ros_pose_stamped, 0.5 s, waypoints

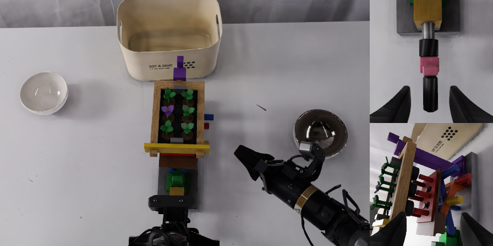R 325 -139 167, 72 64 -27, 8 -47 -88, 53. L 190 8 87, 35 -2 -94, -7 -100 0, 38. Camera -3 -4 968, 45 -1 -89, -3 -100 0
right_pose: {position: {x: 0.3252, y: -0.1394, z: 0.1669}, orientation: {x: -0.780, y: 0.169, z: -0.356, w: 0.486}}
right_gripper: {position: 0.0533}
left_pose: {position: {x: 0.1896, y: 0.0081, z: 0.0868}, orientation: {x: 0.983, y: -0.037, z: 0.177, w: 0.004}}
left_gripper: {position: 0.0377}

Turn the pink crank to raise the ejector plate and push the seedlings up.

right_pose: {position: {x: 0.3253, y: -0.1395, z: 0.1669}, orientation: {x: -0.781, y: 0.168, z: -0.356, w: 0.485}}
right_gripper: {position: 0.0536}
left_pose: {position: {x: 0.1912, y: 0.0085, z: 0.0826}, orientation: {x: 0.984, y: -0.033, z: 0.177, w: 0.008}}
left_gripper: {position: 0.0374}
